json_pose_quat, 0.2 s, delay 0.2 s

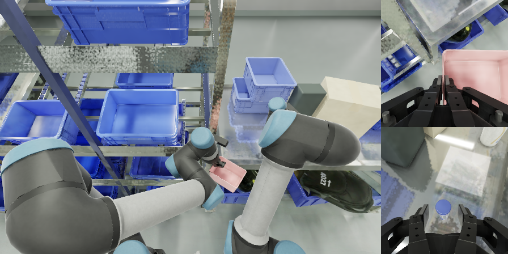R 645 -487 112, 19 -51 -84, -94 -34 0, 45. L 383 -49 170, 20 -26 -95, -59 -80 9, 3. Camera -74 65 946, 66 0 -75, 0 -100 0
{"right": {"position": [0.645, -0.487, 0.112], "rotation": [0.161, 0.785, -0.551, 0.234], "gripper": 0.045}, "left": {"position": [0.383, -0.049, 0.170], "rotation": [0.093, 0.940, -0.300, 0.136], "gripper": 0.003}}

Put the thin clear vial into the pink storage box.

{"right": {"position": [0.647, -0.490, 0.108], "rotation": [0.160, 0.786, -0.550, 0.234]}, "left": {"gripper": 0.000}}
